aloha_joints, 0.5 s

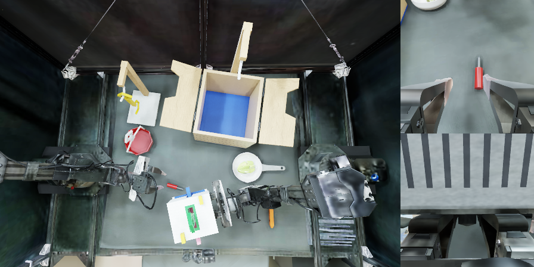R joints 15 28 41 2 -80 0, -132 32 148, -24 96 16, 97 24 -1, 22. L joints -4 -12 71 15 -19 -6, -37 157 72, -14 -76 -64, -97 22 -5, 38. Camera -1 1 881, 17 2 -98, 0 -100 -2
[-0.066, -0.209, 1.231, 0.255, -0.337, -0.106, 0.61, 0.254, 0.484, 0.716, 0.027, -1.389, -0.005, 0.35]

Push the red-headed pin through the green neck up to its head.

[-0.067, -0.123, 1.276, 0.294, -0.489, -0.139, 0.63, 0.254, 0.484, 0.716, 0.027, -1.389, -0.005, 0.00]
